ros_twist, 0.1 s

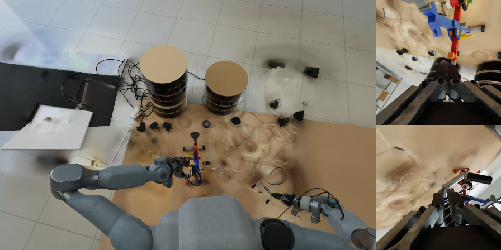R 163 -440 216, 35 67 -65, -44 73 52, 9. L 372 27 351, 40 -49 -78, 34 87 -37, 0. Camera 66 52 1517, 40 -2 -92, -5 -100 0

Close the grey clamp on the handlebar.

right_twist: {linear: {x: 0.099, y: 0.122, z: 0.073}, angular: {x: 0.06, y: 0.03, z: 0.47}}
right_gripper: {position: 0.000}
left_twist: {linear: {x: -0.123, y: 0.038, z: -0.010}, angular: {x: -0.38, y: -0.02, z: -0.28}}
left_gripper: {position: 0.000}
